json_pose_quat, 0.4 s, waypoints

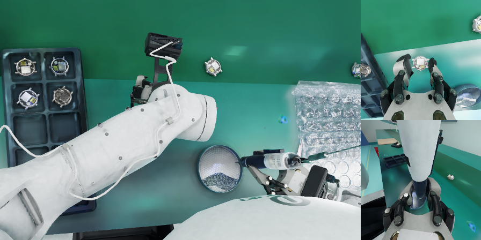R 201 -193 121, 52 85 -9, 85 -52 4, 29. L 368 -2 40, 42 -5 -91, -13 -99 -1, 41. Camera 144 205 865, 18 -30 -94, -6 -95 30
{"right": {"position": [0.201, -0.193, 0.121], "rotation": [0.315, -0.638, -0.373, -0.595], "gripper": 0.029}, "left": {"position": [0.368, -0.002, 0.040], "rotation": [0.009, 0.974, -0.063, 0.216], "gripper": 0.041}}

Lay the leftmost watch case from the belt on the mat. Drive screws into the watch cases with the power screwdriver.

{"right": {"position": [0.183, -0.166, 0.121], "rotation": [0.320, -0.629, -0.368, -0.605], "gripper": 0.000}, "left": {"position": [0.311, 0.009, 0.037], "rotation": [0.002, 0.977, -0.007, 0.214], "gripper": 0.000}}
